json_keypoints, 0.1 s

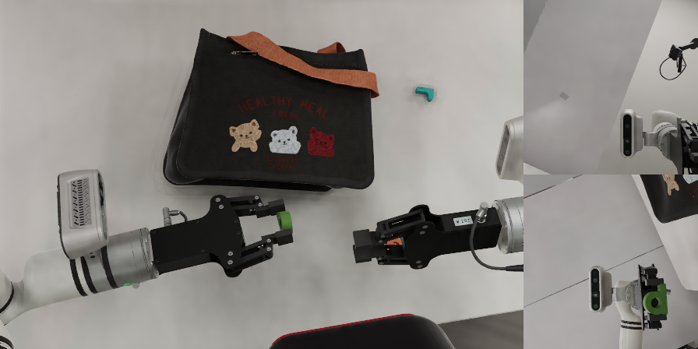R 212 -71 260, 4 100 -6, -37 -4 -93, 21. L 257 17 233, 5 -100 5, -93 -3 35, 33. Camera 100 59 1038, 26 -4 -97, -17 -99 0
{"right": {"points": [207.5, -190.4, 267.4, 219.7, -69.9, 279.3, 204.6, -71.6, 240.9]}, "left": {"points": [250.7, 136.6, 227.3, 232.7, 16.1, 242.6, 281.8, 17.8, 224.0]}}

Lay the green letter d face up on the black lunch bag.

{"right": {"points": [203.1, -189.7, 263.0, 223.6, -70.3, 276.7, 208.8, -70.7, 237.1]}, "left": {"points": [251.0, 131.1, 224.4, 246.9, 11.9, 241.2, 265.6, 11.9, 234.2]}}
